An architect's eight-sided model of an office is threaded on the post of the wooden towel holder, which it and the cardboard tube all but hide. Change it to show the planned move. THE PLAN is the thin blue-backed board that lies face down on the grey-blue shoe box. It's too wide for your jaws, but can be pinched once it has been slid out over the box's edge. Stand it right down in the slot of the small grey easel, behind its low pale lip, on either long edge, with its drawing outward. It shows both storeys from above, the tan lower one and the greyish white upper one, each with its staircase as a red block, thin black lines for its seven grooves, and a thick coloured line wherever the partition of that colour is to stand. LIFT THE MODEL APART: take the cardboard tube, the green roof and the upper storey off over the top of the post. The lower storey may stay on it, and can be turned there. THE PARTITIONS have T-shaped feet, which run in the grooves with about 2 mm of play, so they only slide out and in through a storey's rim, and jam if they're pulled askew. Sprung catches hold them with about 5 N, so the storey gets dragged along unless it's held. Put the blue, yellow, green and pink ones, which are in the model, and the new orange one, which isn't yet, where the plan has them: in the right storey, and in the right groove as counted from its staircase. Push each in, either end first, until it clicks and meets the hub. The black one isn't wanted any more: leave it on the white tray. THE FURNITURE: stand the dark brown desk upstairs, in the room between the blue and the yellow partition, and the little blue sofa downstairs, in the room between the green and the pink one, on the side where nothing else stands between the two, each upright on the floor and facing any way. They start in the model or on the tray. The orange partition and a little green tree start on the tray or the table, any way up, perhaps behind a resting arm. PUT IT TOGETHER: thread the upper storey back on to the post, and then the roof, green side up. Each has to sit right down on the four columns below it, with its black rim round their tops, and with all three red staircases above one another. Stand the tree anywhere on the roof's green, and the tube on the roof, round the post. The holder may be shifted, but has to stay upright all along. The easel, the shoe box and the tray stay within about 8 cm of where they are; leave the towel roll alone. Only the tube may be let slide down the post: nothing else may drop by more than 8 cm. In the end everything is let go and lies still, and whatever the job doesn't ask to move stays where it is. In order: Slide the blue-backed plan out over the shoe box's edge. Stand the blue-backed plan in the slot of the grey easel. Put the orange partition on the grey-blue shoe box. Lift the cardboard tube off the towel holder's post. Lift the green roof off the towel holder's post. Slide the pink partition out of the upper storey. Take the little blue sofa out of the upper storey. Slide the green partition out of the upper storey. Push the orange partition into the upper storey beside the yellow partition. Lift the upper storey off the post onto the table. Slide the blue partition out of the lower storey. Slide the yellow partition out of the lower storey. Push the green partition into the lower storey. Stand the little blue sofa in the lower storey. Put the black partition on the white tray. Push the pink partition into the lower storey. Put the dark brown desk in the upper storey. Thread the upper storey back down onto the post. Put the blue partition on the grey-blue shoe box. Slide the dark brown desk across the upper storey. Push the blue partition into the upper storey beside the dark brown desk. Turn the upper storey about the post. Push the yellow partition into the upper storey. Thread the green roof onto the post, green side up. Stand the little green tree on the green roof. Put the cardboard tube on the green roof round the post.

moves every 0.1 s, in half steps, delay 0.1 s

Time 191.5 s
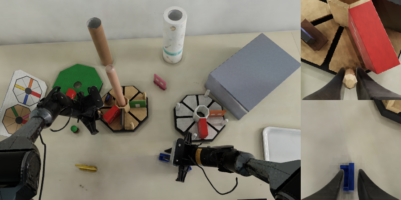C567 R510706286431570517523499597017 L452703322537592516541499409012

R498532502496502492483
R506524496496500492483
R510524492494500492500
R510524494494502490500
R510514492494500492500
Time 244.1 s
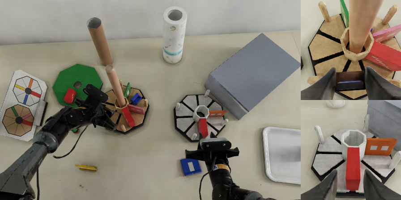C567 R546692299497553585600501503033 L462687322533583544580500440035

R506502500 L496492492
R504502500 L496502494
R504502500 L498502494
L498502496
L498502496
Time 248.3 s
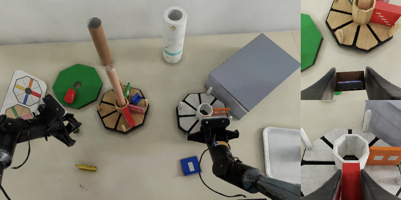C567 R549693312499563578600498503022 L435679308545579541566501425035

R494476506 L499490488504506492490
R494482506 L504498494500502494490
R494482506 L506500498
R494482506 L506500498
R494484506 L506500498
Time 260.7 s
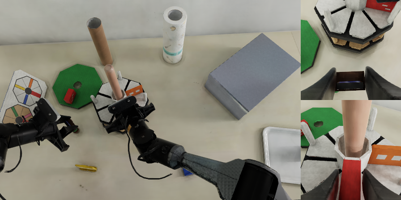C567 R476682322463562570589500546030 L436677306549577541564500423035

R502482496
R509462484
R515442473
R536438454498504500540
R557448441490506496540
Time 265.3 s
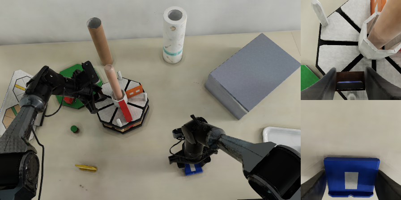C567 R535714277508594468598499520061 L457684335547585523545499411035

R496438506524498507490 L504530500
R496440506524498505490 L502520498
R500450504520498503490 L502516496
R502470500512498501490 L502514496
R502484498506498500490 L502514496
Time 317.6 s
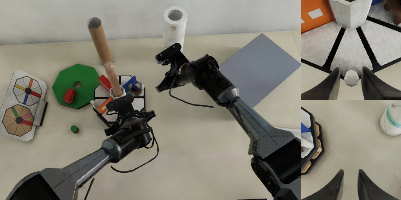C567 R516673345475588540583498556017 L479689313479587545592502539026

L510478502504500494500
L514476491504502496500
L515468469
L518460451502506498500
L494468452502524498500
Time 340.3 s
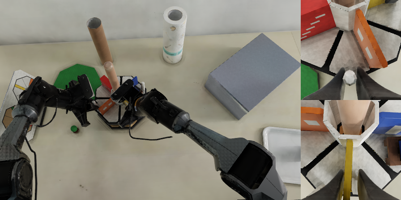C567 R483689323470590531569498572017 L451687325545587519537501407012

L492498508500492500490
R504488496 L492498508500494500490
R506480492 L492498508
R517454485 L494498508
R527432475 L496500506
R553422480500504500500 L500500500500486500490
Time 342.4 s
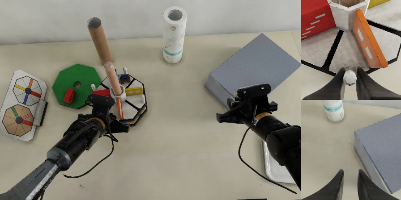C567 R567661314488567573599502515017 L466687313511587548598499480012

R599524438520534503500 L538500502502454500490
R570520451516526503500 L544500504500448500490
R539510472510514500500 L550498508502438498490
R519504487506506500500 L551498512502434498490
R506502496 L543500512502444500490
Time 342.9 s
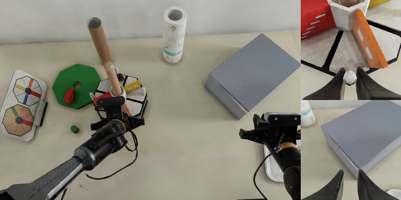C567 R581664305500560580600503498017 L475687313491587549598499519012

R504502498 L534498512502458500490
R504502496 L520500509502478500490
R504504496 L510500506500492500490
R502504496 L506500504
L504500504
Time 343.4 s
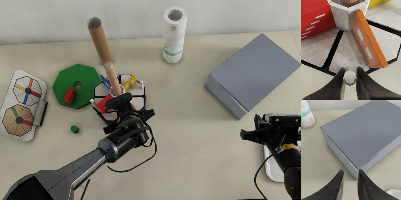C567 R581664305500559581600503498017 L479687314483587546593499537012

L506500502
L506500502
L504500502
L504500502
L504500502
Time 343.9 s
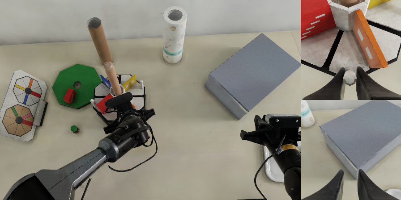C567 R581664305500559581600503498017 L479687314482587546593499538012

L504500502
hold
hold
L502498502502502500515
L502498500502500500516
L502500500500500500511
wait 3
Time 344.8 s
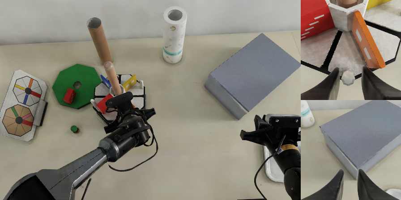C567 R581664305500559581600503498017 L479687315482587547593499537027

L500488492
L505474484
L503446468502502500500
L500420456502502498500
L462424456508512492519
L426440461514520491519
L385480475520528493509
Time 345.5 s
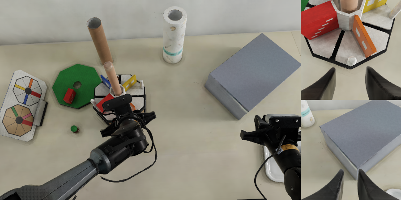C567 R581664305500559581600503498017 L476674307488585551595495531045

L364508494528532497500
L361530518530534505500
L366540532528536511500
L378546550521536515500
L387550563517536517500
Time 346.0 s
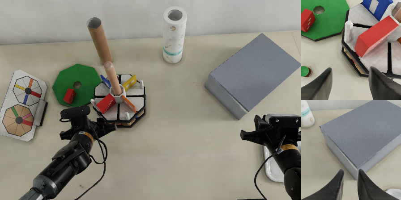C567 R581664305500559581600503498017 L446681311497575566599495510045

L396554577515538513500
L400560582512538509500
L402556584514540503500
L402544590520538499500
L423528573520534497500
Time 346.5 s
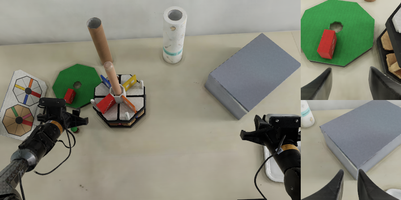C567 R581664305500559581600503498017 L424694328511570570599500485045

L442516553518528497500
L469504529512516497500
L487498511508508498500
L496496504
L498496502
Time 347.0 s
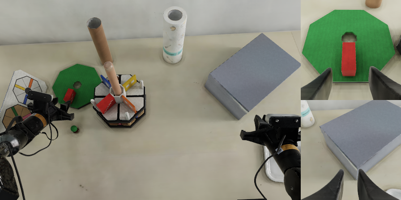C567 R581664305500559581600503498017 L417697334521565573596500472045

L498496502
L498496502
L498496502
L496498502
hold
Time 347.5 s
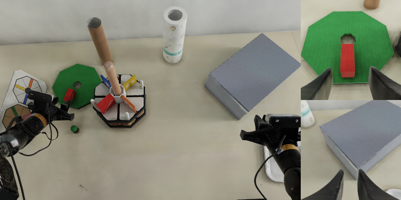C567 R581664305500559581600503498017 L417696334521564574596500472045

hold
hold
hold
hold
L502508508498500500500
L503516516
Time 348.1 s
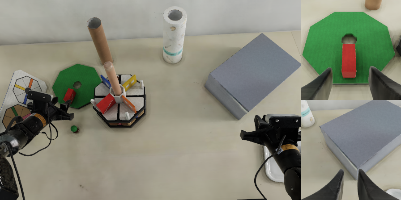C567 R581664305500559581600503498017 L417697334521564574596500473045

L507530532494500502500
L508540544494500502500
L512544549492502504500
L512544547494500504500
L510534537494500504500
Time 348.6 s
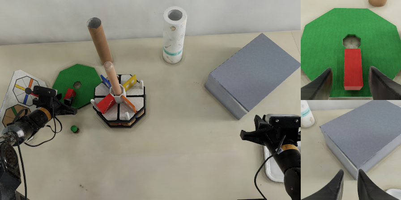C567 R581664305500559581600503498017 L418704343521567571596499473045

L509526526
L505512512498500502460
L502500500498500502460
L502496498498500502470
L502498498498500502479
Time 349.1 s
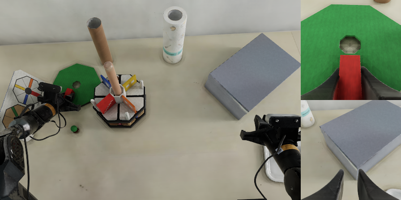C567 R581664305500559581600503498017 L418707345521568571596498473022

L500498498498500502479
L500498498498500504479
L498488500
L496480502
L490460506
L487442511
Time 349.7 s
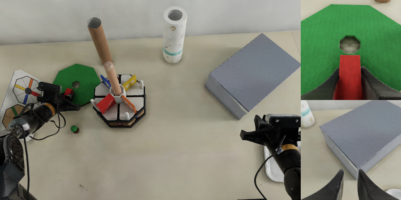C567 R581664305500559581600503498017 L418706345521569569596498473022

L487438513
L487444511
L488464507
L490478504
L494484502
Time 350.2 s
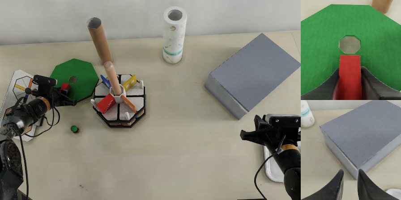C567 R581664305500559581600503498017 L417699347521569569596498472022

L494484504
L494484504
L494484504
L494488504
L496492502
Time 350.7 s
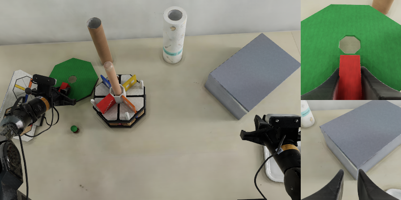C567 R581664305500559581600503498017 L417697347521569570596499472022

L498496502
hold
hold
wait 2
L504498508502492498490
L507496514502482498490
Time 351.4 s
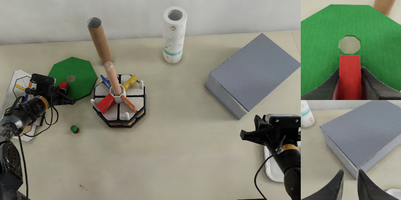C567 R581664305500559581600503498017 L416697348520569570596500473022

L505482526502460496490
L509470532502446496490
L501442524500438498490
L491420516500436500490
L488394503500444500490
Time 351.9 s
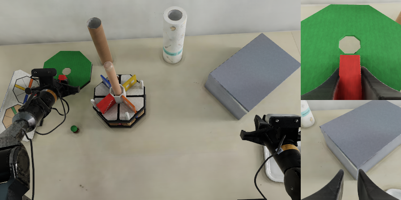C567 R581664305500559581600503498017 L415689353493568573600501508022

L490382494500454498490
L503382480496472496490
L513382473494482494490
L523386469496496496490
L530388465496504496490
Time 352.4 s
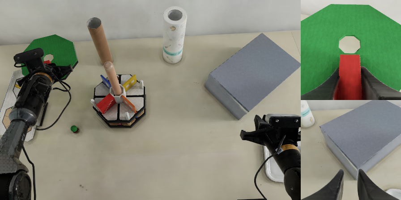C567 R581664305500559581600503498017 L414662351476567570595500533021

L538392464498512496490
L544394462498518498490
L554396458498526500490
L562398457498532500490
L572406453500538502490
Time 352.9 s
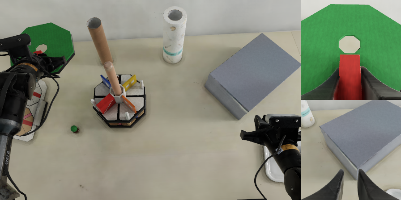C567 R581664305500559581600503498017 L422637342486568572598499520022

L582414452500544502490
L594426452502550504490
L602434451502556504490
L614450453502562504490
L622464454500566504490
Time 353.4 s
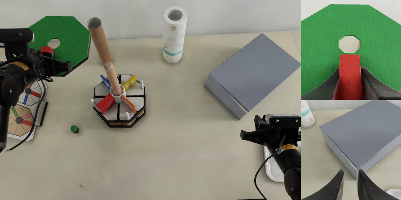C567 R581664305500559581600503498017 L438622332507568573600500490021

L626480456500566502490
L628492458498564502490
L606500469500552500490
L581502476500540498490
L549502488500524498490
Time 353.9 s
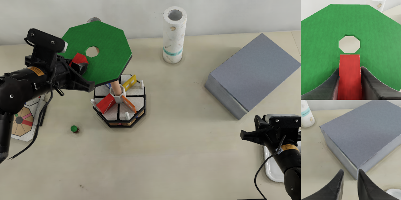C567 R581664305500559581600503498017 L459620325534569565588501453021

L528504495500514498490
L516504501500508498490
L512504503
L512504503
L510504504
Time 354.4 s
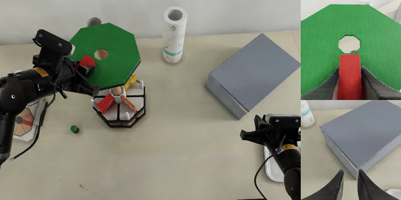C567 R581664305500559581600503498017 L462620324537568563586500449021

L508504504
L506504504
L504504504
L502504504
L502504504
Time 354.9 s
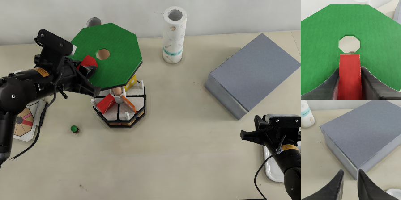C567 R581664305500559581600503498017 L463620324538568562585500448021

hold
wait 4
L500500498
L502500498
L504502496
L506500496
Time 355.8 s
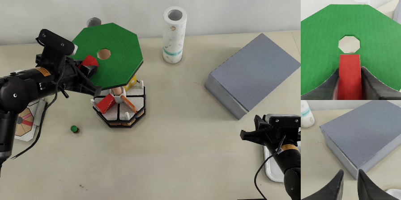C567 R581664305500559581600503498017 L464620324539568562585500447021

L502508498
L498516498
L494532500500502502490
L494540500
L494552498502508502490
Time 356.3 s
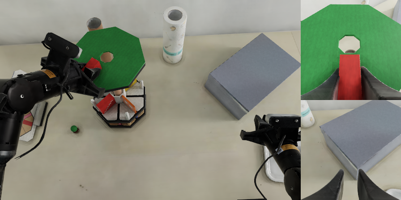C567 R581664305500559581600503498017 L465626324539570560584499446021

L494560498504510500490
L490570500504510500490
L490584502504512500490
L492590504504512500490
L492590506504512500490
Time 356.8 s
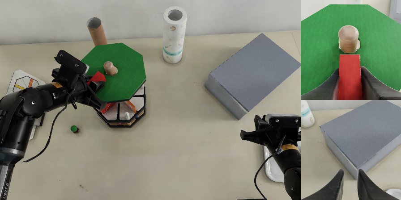C567 R581664305500559581600503498017 L464643324544569557579500439021

L490592510504514500490
L490596510502514500490
L490590510500514500490
L490580510500512500490
L492558506502508500490
